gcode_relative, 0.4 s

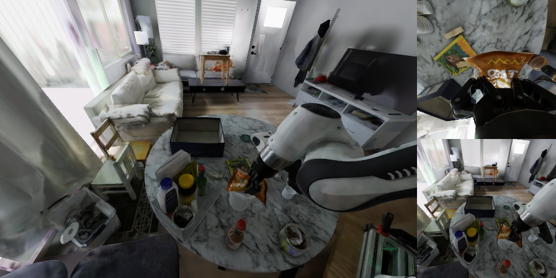R 492 111 149, 22 8 -97, -43 90 -2, 57. Camera 379 434 601, 57 -54 -63, -66 -75 5

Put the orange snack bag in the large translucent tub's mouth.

G91 G1 X0.0 Y0.0 Z0.0 A0.0 B0.0 C0.0 S57.3
